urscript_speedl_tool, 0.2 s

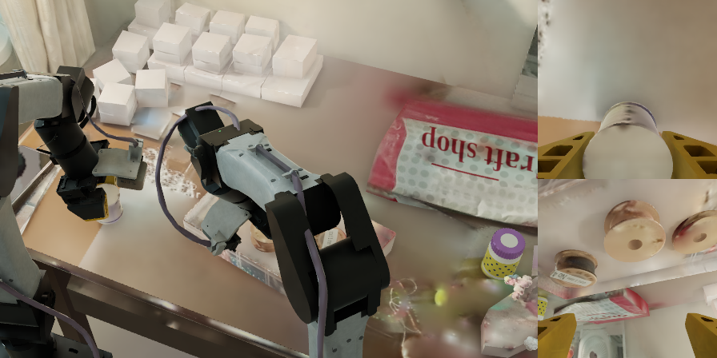R 9 928 726, 38 84 40, -64 -7 76, 82. L -266 1004 791, 27 96 -4, -8 -2 -100, 48. Camera 1052, 0 77 64, 100 0 0

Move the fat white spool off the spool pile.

speedl(in_tool([0.025, 0.016, 0.024, 0.02, -0.03, -0.14]), a=5) # right
rq_move(35) # right
speedl(in_tool([-0.003, 0.002, 0.020, 0.01, 0.00, 0.02]), a=5) # left
rq_move(164) # left
